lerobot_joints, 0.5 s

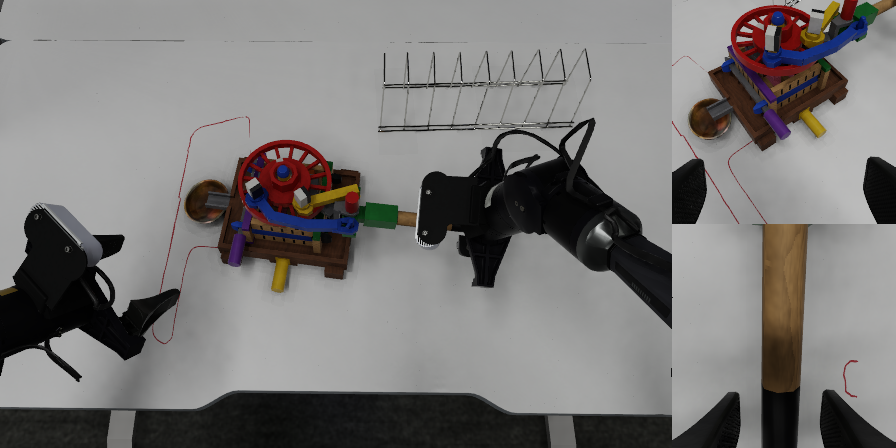R joints 18 97 -58 1 38 -65, 336 -165 105, 28 15 -95, 96 -9 27, 43. L joints 10 52 -28 -56 50 83, 228 208 209, 56 -53 -64, -68 -73 1, 85. Camera -7 -10 853, 42 1 -91, 2 -100 -1
{"right_j1.pos": 18.4, "right_j2.pos": 97.2, "right_j3.pos": -58.1, "right_j4.pos": 0.9, "right_j5.pos": 38.0, "right_j6.pos": -64.7, "right_grip.pos": 43, "left_j1.pos": 9.5, "left_j2.pos": 52.0, "left_j3.pos": -27.9, "left_j4.pos": -55.7, "left_j5.pos": 50.1, "left_j6.pos": 82.8, "left_grip.pos": 84}

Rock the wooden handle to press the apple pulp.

{"right_j1.pos": 18.4, "right_j2.pos": 97.2, "right_j3.pos": -58.1, "right_j4.pos": 0.9, "right_j5.pos": 38.0, "right_j6.pos": -64.7, "right_grip.pos": 44, "left_j1.pos": 10.1, "left_j2.pos": 52.0, "left_j3.pos": -28.0, "left_j4.pos": -55.9, "left_j5.pos": 50.1, "left_j6.pos": 83.1, "left_grip.pos": 85}
